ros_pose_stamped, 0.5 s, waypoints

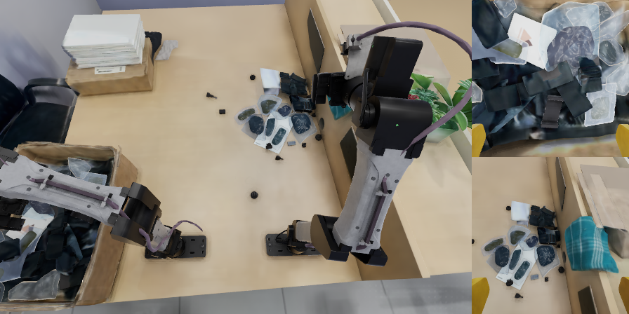R 280 -243 474, 83 -12 -54, -6 -99 14, 94. L 73 500 318, 10 42 -90, 99 -10 6, 93. Camera -122 12 881, 47 -2 -88, -2 -100 1
right_pose: {position: {x: 0.2801, y: -0.2427, z: 0.4741}, orientation: {x: 0.878, y: 0.009, z: 0.473, w: 0.075}}
right_gripper: {position: 0.0937}
left_pose: {position: {x: 0.0726, y: 0.4998, z: 0.3176}, orientation: {x: -0.718, y: -0.659, z: -0.185, w: 0.125}}
left_gripper: {position: 0.0933}

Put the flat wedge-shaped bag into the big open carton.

right_pose: {position: {x: 0.2802, y: -0.2426, z: 0.4741}, orientation: {x: 0.878, y: 0.008, z: 0.473, w: 0.075}}
right_gripper: {position: 0.0939}
left_pose: {position: {x: 0.0701, y: 0.4932, z: 0.3318}, orientation: {x: -0.715, y: -0.655, z: -0.200, w: 0.140}}
left_gripper: {position: 0.0940}
